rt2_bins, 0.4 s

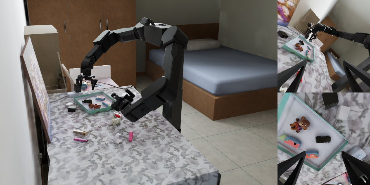R 537 -302 118, 11 11 -99, 72 -69 0, 99. L 425 98 179, -4 -98 18, -69 16 71, 98. Base. Camera 972 1664 803, -37 -86 -34, -92 39 0

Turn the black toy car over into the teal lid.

0 125 129 142 128 129 130 0 128 128 128 128 128 128 1 128 128 128
